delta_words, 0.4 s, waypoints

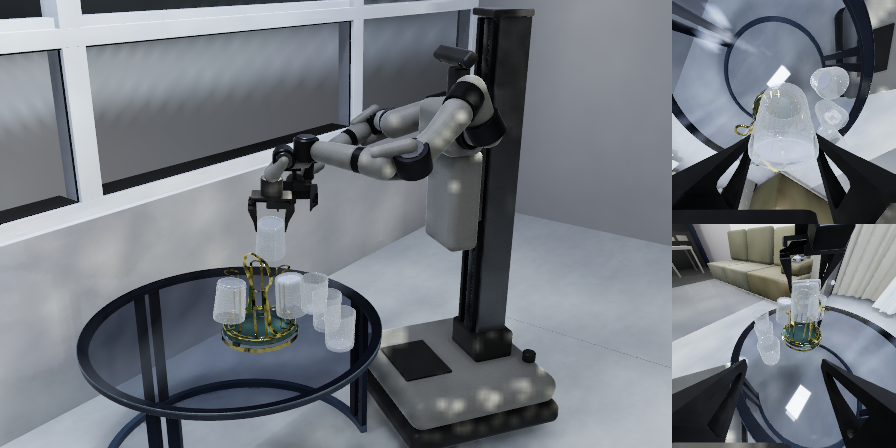R -120 656 1938, 3 31 -95, -100 0 -3, 90. L -169 639 1726, -5 100 1, 100 5 9, 71. Camera 901, 0 34 94, 100 0 0

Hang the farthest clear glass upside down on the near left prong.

R right 0 tipaway 0 open 1 L left 28 up 9 away 1 tipnear 13 tipright 4 close 40
